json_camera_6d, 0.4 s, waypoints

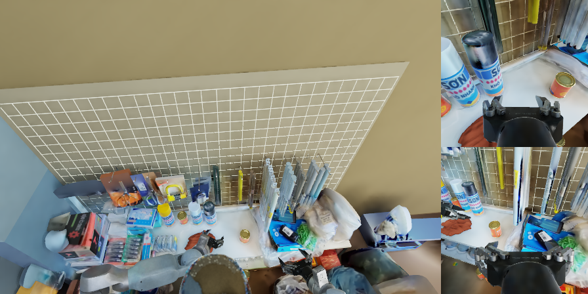R 310 486 1033, -27 -15 95, 93 -29 22, 104. L -20 467 1219, 33 -4 94, 89 34 -30, 76. Camera 1283, -3 -70 -71
{"right": {"position": [0.310, 0.486, 1.033], "rotation": [-0.239, -0.947, -0.214, 0.932, -0.285, 0.225], "gripper": 0.104}, "left": {"position": [-0.020, 0.467, 1.219], "rotation": [0.307, -0.940, -0.149, 0.892, 0.338, -0.300], "gripper": 0.076}}

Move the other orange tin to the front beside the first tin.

{"right": {"position": [0.310, 0.486, 1.033], "rotation": [-0.239, -0.947, -0.214, 0.932, -0.285, 0.225], "gripper": 0.104}, "left": {"position": [-0.180, 0.434, 1.252], "rotation": [0.050, -0.994, -0.099, 0.995, 0.058, -0.079], "gripper": 0.076}}
